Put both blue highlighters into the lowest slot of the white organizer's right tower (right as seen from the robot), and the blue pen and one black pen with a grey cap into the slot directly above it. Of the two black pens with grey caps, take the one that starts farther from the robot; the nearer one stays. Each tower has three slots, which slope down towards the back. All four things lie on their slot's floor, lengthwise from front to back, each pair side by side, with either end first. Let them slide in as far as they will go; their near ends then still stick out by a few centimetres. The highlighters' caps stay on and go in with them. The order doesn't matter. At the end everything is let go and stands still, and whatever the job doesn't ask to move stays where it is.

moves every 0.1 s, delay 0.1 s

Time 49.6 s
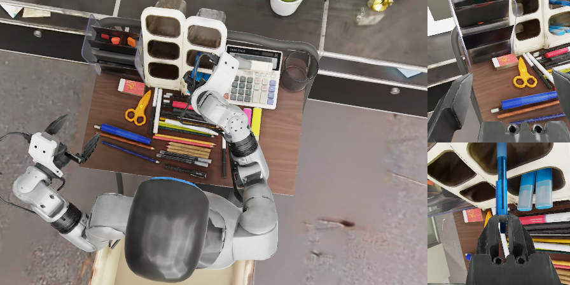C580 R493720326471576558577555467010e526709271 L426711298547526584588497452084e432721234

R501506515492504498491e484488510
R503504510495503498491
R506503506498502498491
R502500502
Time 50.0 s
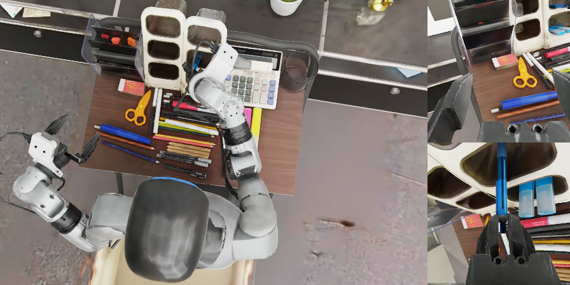C580 R493722330474582552575551458010e522706275 L426711298547526584588497452084e432721234

R501498502
R501498502
R500498501
R500498501
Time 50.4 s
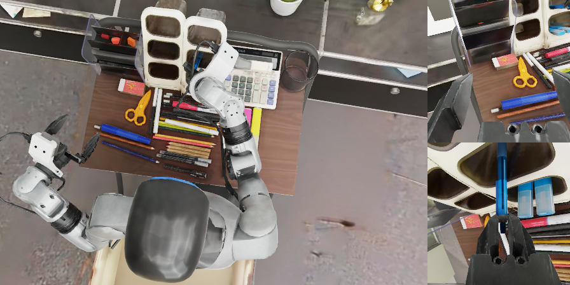C580 R493722330474582551576551458010e522706275 L426711298547526584588497452084e432721234

R500498501
R500498501
hold
hold
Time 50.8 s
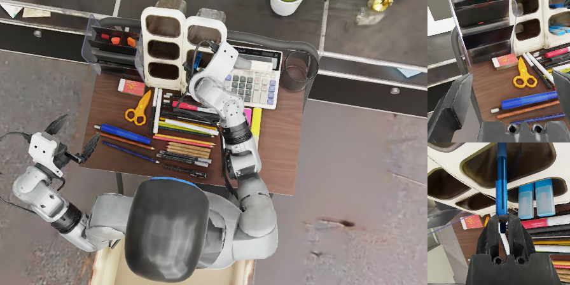C580 R493721330474581552576551459010e522706275 L426711298547526584588497452084e432721234

hold
R500500500500500500518
R500500500500500500518
R500500500500500500514
hold
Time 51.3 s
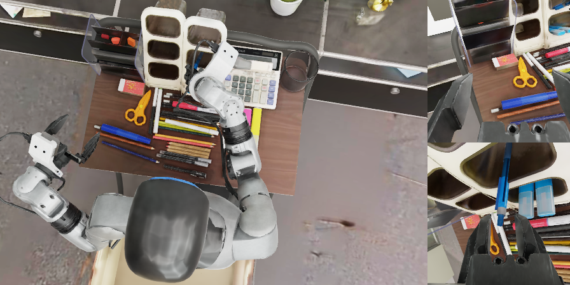C580 R493721330474581552576551459026e522706275 L426711298547526584588497452084e432721234

hold
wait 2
R501489498503500501500
R503479496506500502500
R503482496505500502500e500502498 Le500500500
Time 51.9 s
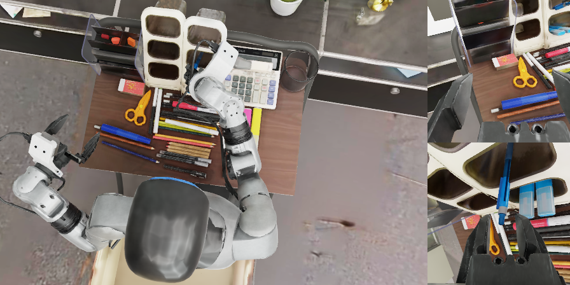C580 R493721330474581553576551460027e522706275 L426711298547526584588497452084e432721234

R504482494510499503500
R504490495507499502500e505507494 Le500500500
R503482493513497502500
R502493489514490496500
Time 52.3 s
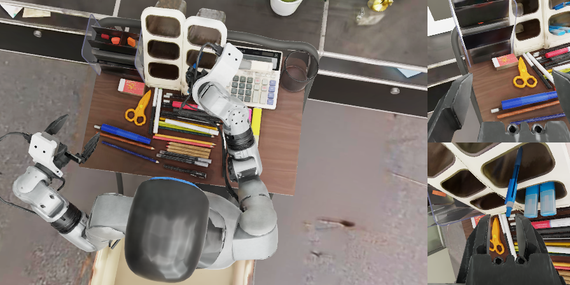C580 R495713329472573562575557467027e523708273 L426711298547526584588497452084e432721234

R500503484517484492500
R499513482517479487500
R497516481517478487500
R498519480516477487500
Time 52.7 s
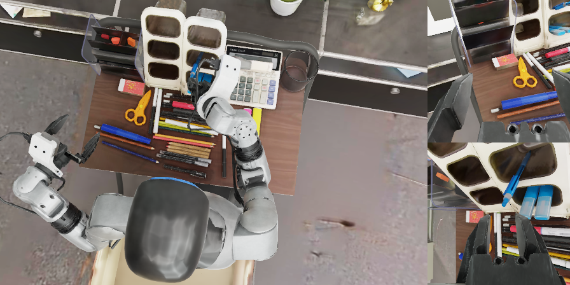C580 R495714325466563570584554493027e529712268 L426711298547526584588497452084e432721234

R499521480515477487500
R500520480514478488500e517510479
R500520479513479489500e517508478
R502520480511480490500
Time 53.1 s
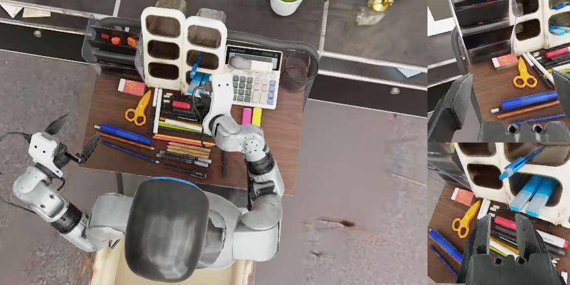C580 R495720318455555570588539526027e537715261 L426711298547526584588497452084e432721234

R505520481511481490500
R503519480509481491500
R504519480509481492500
R504518478509480493500
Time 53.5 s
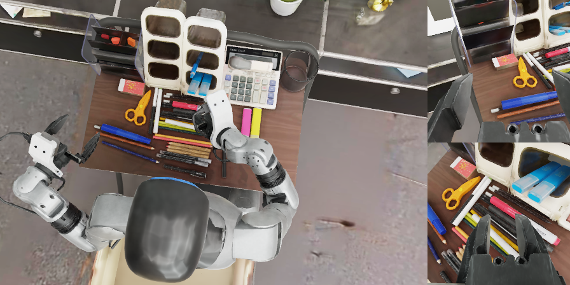C580 R496727312444553564582523552027e546715255 L426711298547526584588497452084e432721234

R505519477508479493500
R506519473508477492500
R506519471507475492500
R509520467505474493500
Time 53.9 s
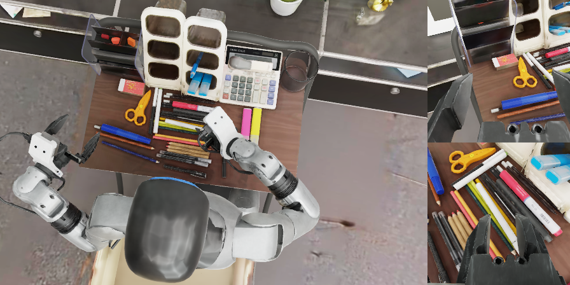C580 R498733303434555552566510574027e556710249 L426711298547526584588497452084e432721234

R512521465504474493500
R515521465501475493500
R514519465499476493500
R514516469498480494500
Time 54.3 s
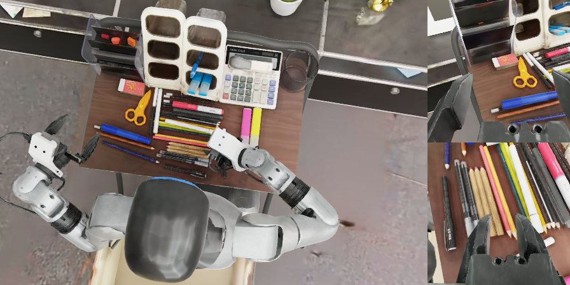C580 R501740291425559530539502592027e563703245 L426711298547526584588497452084e432721234

R514514473497483495500
R510508485498491497500
R506505494499497499500
R504502500
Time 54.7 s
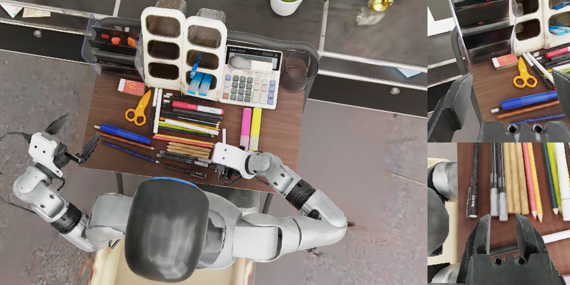C580 R503744283424564514520503598027e565700243 L426711298547526584588497452084e432721234

R504502501
R504502501
R504502501
R504501502
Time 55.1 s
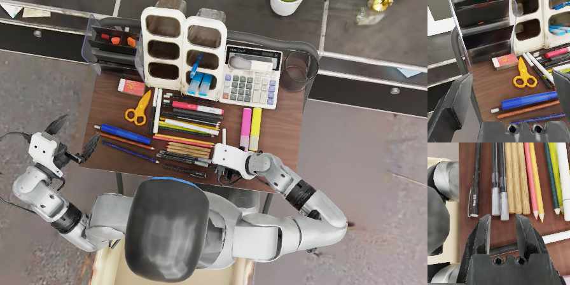C580 R503744283424564513520503598027e565700243 L426711298547526584588497452084e432721234

R502500502
R501500501
hold
hold
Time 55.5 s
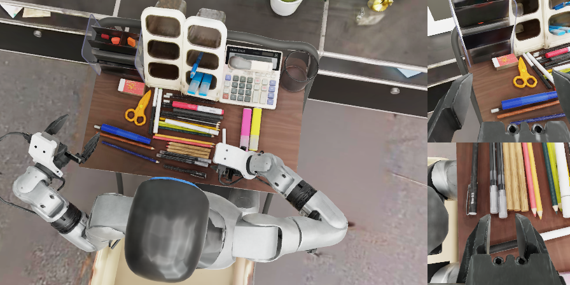C580 R504744283424564514521503598027e565700243 L426711298547526584588497452084e432721234

R501508501500498500490
R502515501501496500490
R501520500501496500494
R500519499
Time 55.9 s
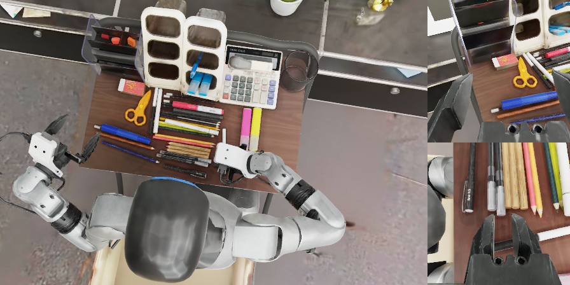C580 R505747284424564514520502598018e564701243 L426711298547526584588497452084e432721234

R495513499
R491508499
R489504500
R489502502
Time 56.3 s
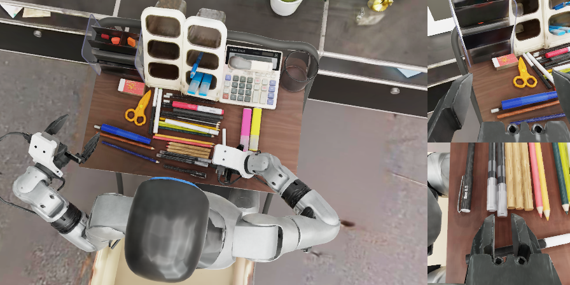C580 R503751284423563513518502598017e563704243 L426711298547526584588497452084e432721234

R493502500
R496502498
R499502498
R499502498
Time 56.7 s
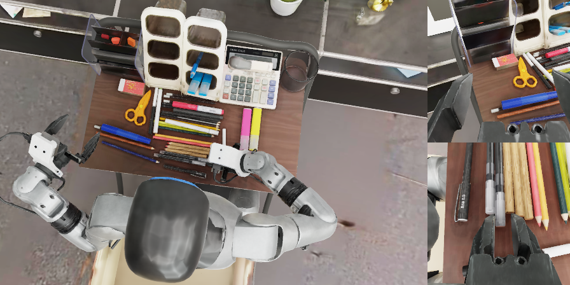C580 R501751285423563513518501598017e561705245 L426711298547526584588497452084e432721234

R499502498
R499502498
R499502498
R500502498
R500502498
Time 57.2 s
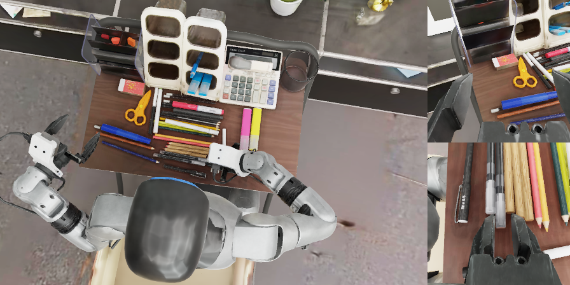C580 R500751285423563513518501598017e561705245 L426711298547526584588497452084e432721234

R501502498
R501502498
R501502498
R501502498
R501502498
R501502498499500500483
R501502499499500500483
R502502500500501500490
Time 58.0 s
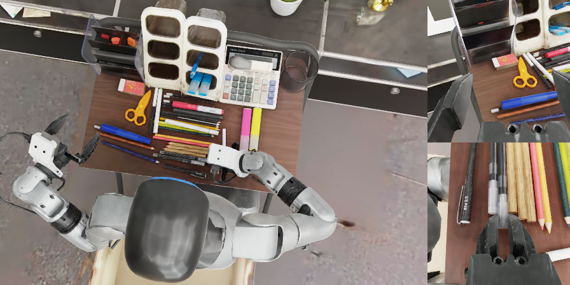C580 R500751284423563512517502599010e561705245 L426711298547526584588497452084e432721234

R502502500500501499490
R502502500500501499491
R502494500
R502487499
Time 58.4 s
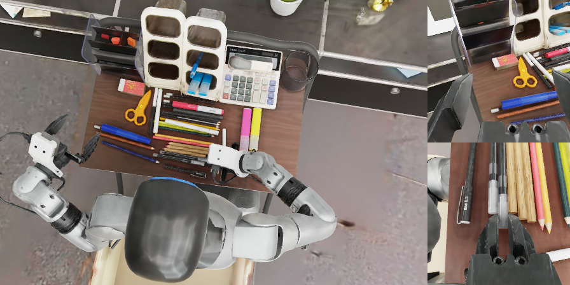C580 R500751284423563512517501599010e562705245 L426711298547526584588497452084e432721234

R501472504499505503491
R497459511500509507491
R493451520500516513491
R492452524500521516491
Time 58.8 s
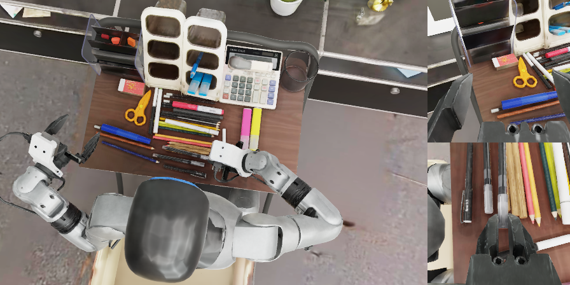C580 R502745285425564515523503597010e563702244 L426711298547526584588497452084e432721234

R493456527499525518491
R494460528498526518491
R494464527497526518491e489517493
R495467525496526517491e486520494
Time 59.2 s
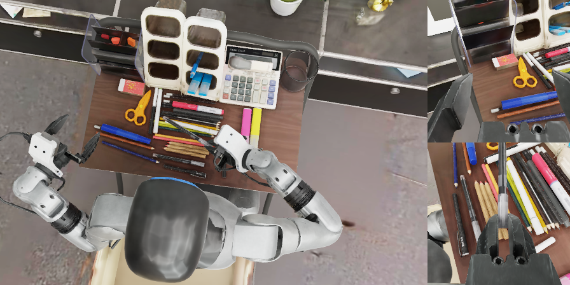C580 R501732293423550538551514585010e563704242 L426711298547526584588497452084e432721234

R498470522496526516491
R499472520495526515491
R499474517494526515491
R499476516493525515491
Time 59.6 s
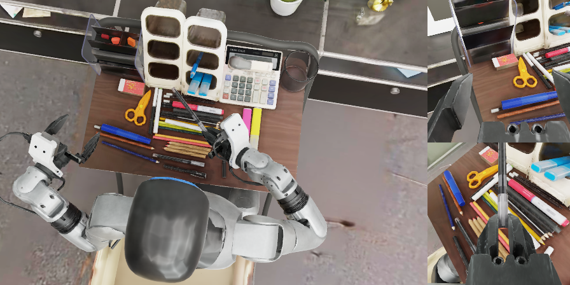C580 R501725300431541559572530563010e557711240 L426711298547526584588497452084e432721234

R500479513492524514491
R500481511491524514491
R500484509489523514491
R500484508488523515491
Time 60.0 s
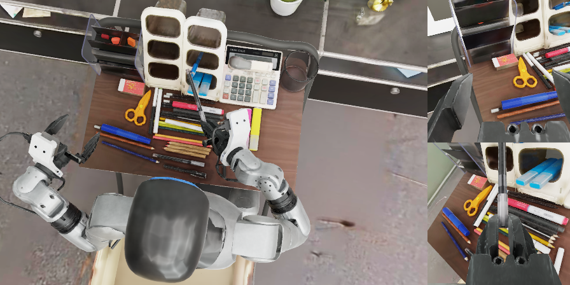C580 R501720304445540574581547535010e550717241 L426711298547526584588497452084e432721234

R501488507487522514491
R500489506486520514491
R501493508488515511491
R501495511490510509491e483503514
